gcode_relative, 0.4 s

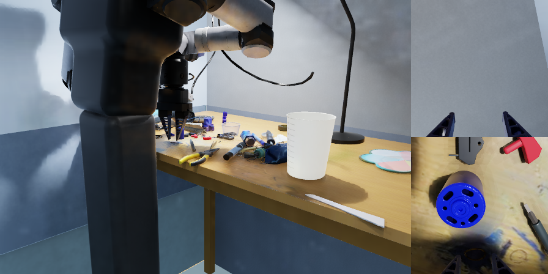R 152 16 19, 0 0 -100, 37 -93 0, 27. L 479 252 269, 97 18 -14, -13 95 28, 42. Camera -521 -820 277, 68 70 -24, 72 -70 0

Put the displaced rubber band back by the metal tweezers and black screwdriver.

T1 G91 G1 X0.0 Y-0.3 Z-3.4 A0.0 B0.0 C0.0 S28.1
T2 G91 G1 X0.0 Y0.0 Z0.0 A0.0 B0.0 C0.0 S42.5
